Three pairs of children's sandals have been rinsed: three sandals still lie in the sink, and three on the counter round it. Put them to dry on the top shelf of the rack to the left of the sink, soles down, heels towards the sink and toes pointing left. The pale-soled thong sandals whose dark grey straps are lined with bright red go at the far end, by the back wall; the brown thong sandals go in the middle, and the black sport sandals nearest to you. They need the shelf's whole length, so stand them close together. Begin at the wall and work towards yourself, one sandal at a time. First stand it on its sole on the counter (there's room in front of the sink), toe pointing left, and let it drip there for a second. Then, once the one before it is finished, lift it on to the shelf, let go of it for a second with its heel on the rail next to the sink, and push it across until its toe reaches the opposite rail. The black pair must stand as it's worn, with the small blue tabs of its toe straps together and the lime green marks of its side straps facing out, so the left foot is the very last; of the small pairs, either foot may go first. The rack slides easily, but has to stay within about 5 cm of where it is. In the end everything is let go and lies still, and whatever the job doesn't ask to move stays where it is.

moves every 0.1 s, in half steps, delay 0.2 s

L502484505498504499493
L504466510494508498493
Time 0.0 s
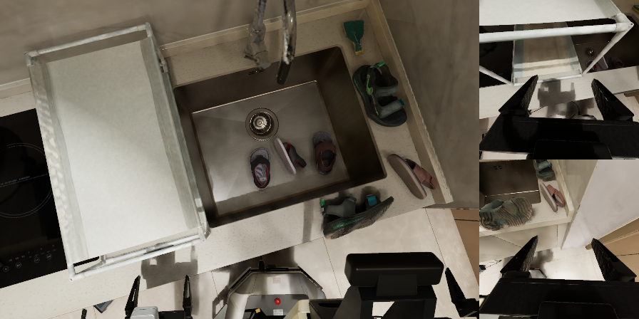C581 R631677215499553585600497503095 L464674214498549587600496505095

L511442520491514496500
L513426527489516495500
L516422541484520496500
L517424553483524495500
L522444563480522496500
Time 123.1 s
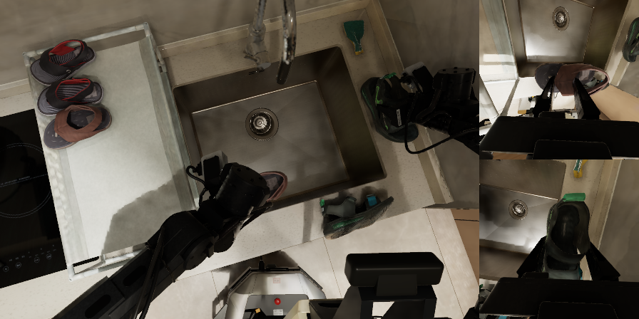C581 R599687314480584551592498540064 L507662259527589536589462527031

R507484466 L446450543506500496490
R504484480 L463462532507498499490
R505484478502504501490 L462466530507498499490
R508486471 L454466529
R508486464500504500490 L444464536506498500490
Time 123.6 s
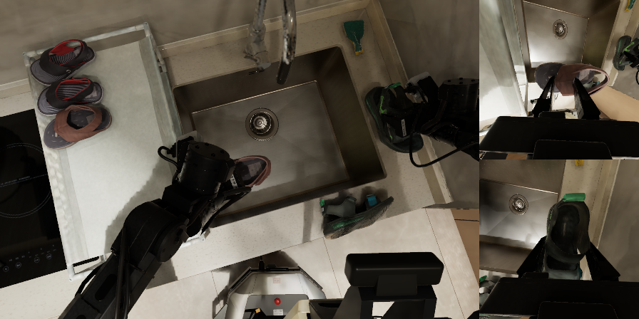C581 R601686307482585550592498538064 L498654265530588537589460523031

R512486460 L442466537508500501490
R514486454503504499490 L435472536506500500490
R511488463 L449482529
R511488461502504501490 L447486528506496502490
R514490454504504502490 L441486528
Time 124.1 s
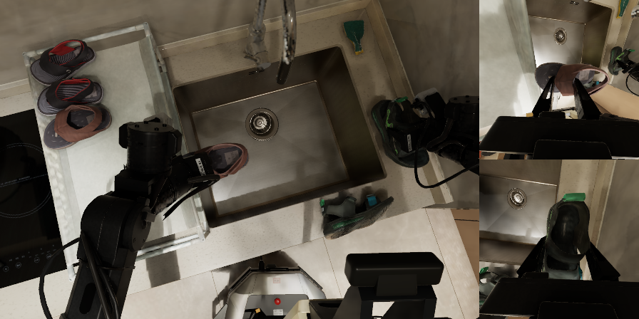C581 R604686298484586549594497535064 L485646272532586539589459519031

R513490462 L449490524505496504490
R515492463503504499490 L446496526505496504490
R517494457504506500490 L440496525506500500490
R514496460 L445498523506496502490
R515498463503504499490 L442504521506496502490
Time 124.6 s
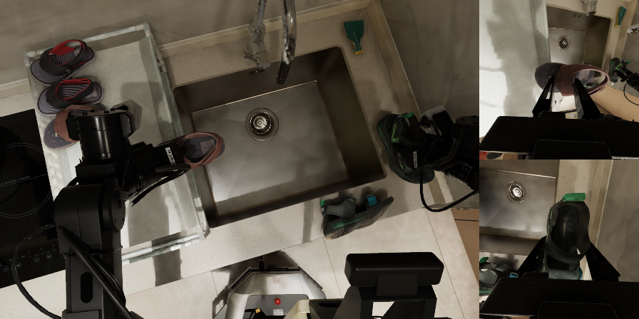C581 R607686288486586550595497532064 L473644276532585541590458516031

R516502461504506500490 L435504521506500500490
R515504463 L436506519506496502490
R513508469 L440516519504496500490
R512508477503504499490 L446520515504500500490
R512510477 L452520513504498500490
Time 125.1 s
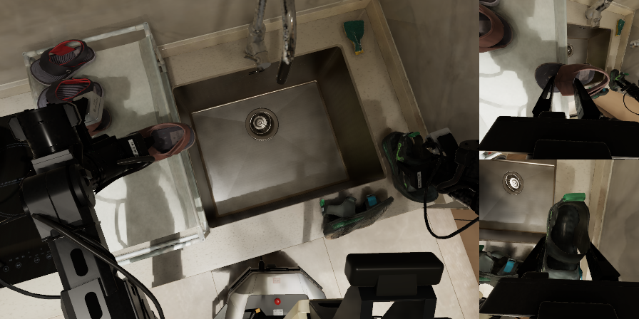C581 R610688278487586550595497530064 L460644280532583546590458514031

R508516486 L470524509
R505518493 L483526504
R504520495 L493520501
R503514497 L497508501
R502512501 L501504503
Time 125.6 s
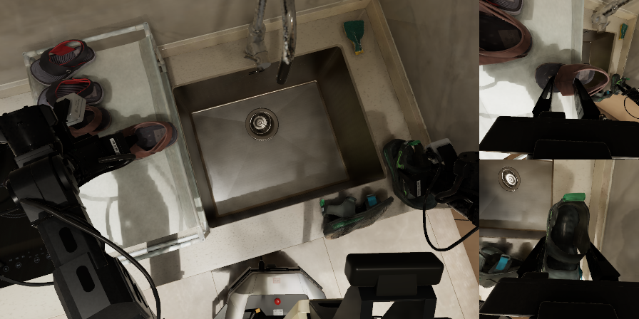C581 R612692274489585551596496528064 L452650282532582547589457514031

R502510505 L502506501
R503514503 L502510501
R502514501 L504512502
R502514501 L506512502
R501510503 L504506500
